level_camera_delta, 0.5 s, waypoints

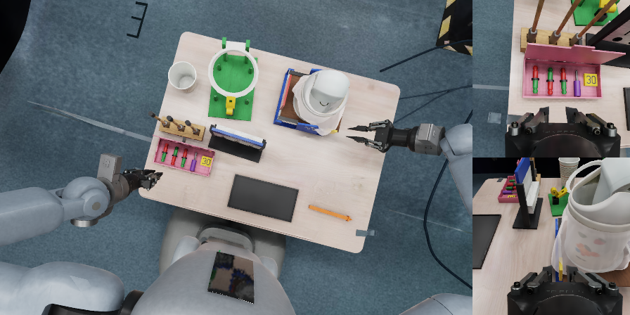R 346 993 120, -72 67 17, 24 1 97, 21. L -244 1010 -1, 31 93 19, 93 -26 -25, 26. Camera 1138, 0 100 5, 100 0 0

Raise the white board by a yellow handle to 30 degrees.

R500525506504501509501 L500500500500500500499
